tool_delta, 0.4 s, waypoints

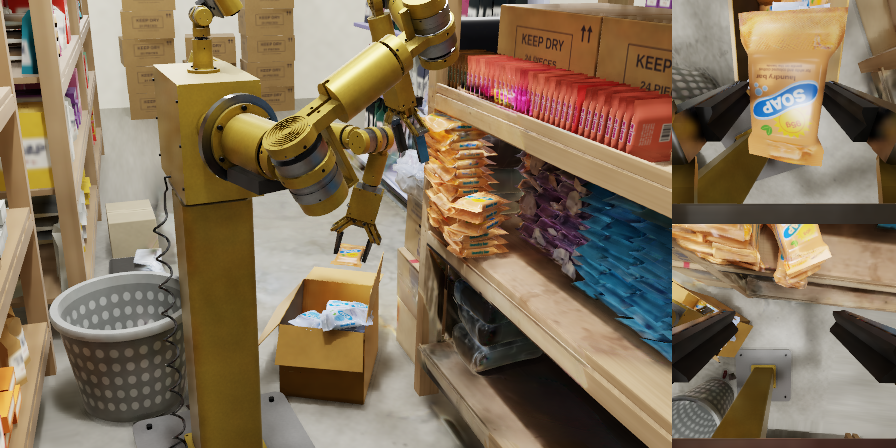R 181 431 1626, 27 96 10, 38 -1 -93, 90. L 41 791 1906, -22 96 19, 96 25 -15, 71. Camera 687, 0 34 94, 100 0 0

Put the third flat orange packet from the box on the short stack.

R500500500500500500501 L496502496499500501460
